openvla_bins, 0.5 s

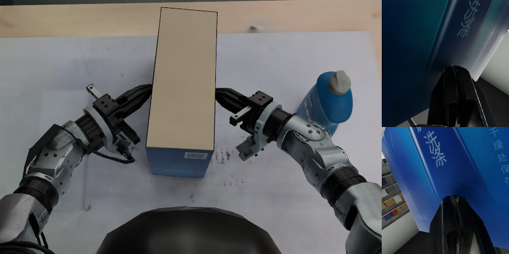R 48 -58 733, -76 -47 46, -65 42 -64, 0. L -74 -64 730, 74 -58 34, -67 -58 47, 0. Camera 784, 0 -34 -94

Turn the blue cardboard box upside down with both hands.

141 128 131 125 132 135 0 115 128 129 126 123 122 0
